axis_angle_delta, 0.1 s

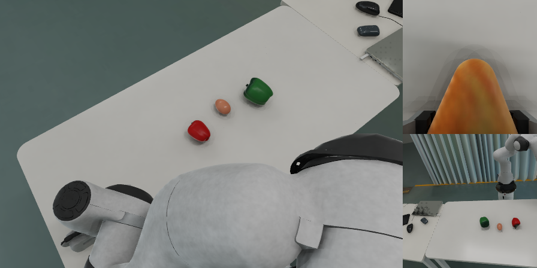R 541 353 29, 0 0 -100, -10 -99 0, 66. Camera 320 251 755, 35 -30 -89, -65 -76 0

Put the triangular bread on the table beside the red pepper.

position: 0.0 0.0 0.7; rotation: -0.04 0.13 -0.99 0.3; gripper: 6.7
